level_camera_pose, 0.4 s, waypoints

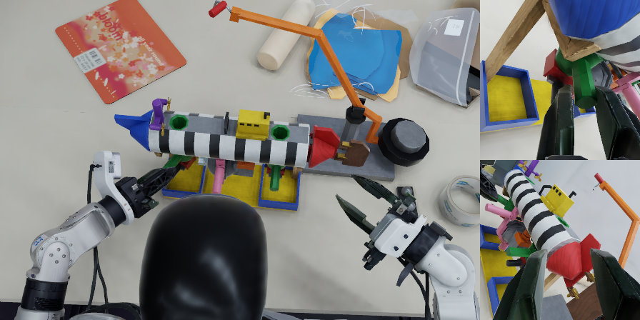R 156 659 330, -75 -6 66, 55 -61 56, 32. L -121 752 414, 67 19 72, 60 -71 -37, 15. Camera 893, 0 87 50, 100 0 0
R539665333425494566555439556032 L470688354567519572560429463015

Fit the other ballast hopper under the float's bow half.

R539665333425494566555439557032 L471688353558518579564429469009
